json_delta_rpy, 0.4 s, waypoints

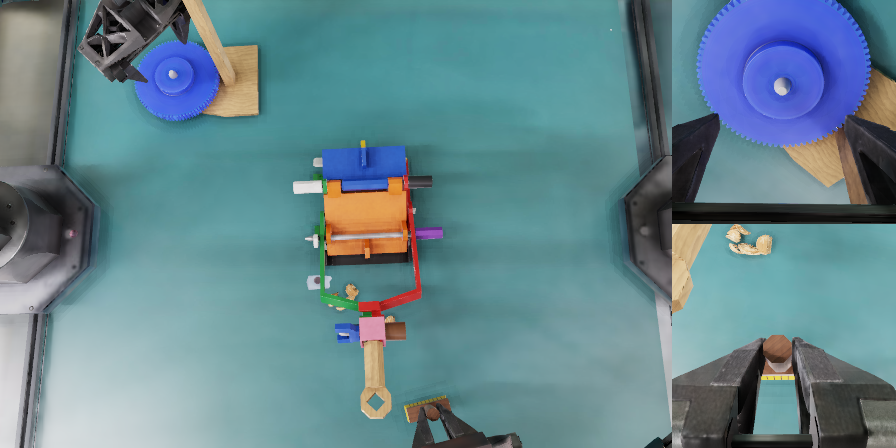R -222 -85 92, 69 16 -71, 24 -97 1, 13. L 241 263 88, 2 1 -100, 73 -68 0, 68. Camera -156 -7 792, 22 4 -97, 0 -100 -5

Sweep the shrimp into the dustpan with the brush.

{"right": {"position": {"x": -0.7, "y": 2.6, "z": 10.6}, "rotation": {"roll": 0.3, "pitch": 0.2, "yaw": 0.2}, "grip": 0.00}, "left": {"position": {"x": -0.1, "y": 0.1, "z": -0.2}, "rotation": {"roll": 0.0, "pitch": -0.1, "yaw": -0.1}}}
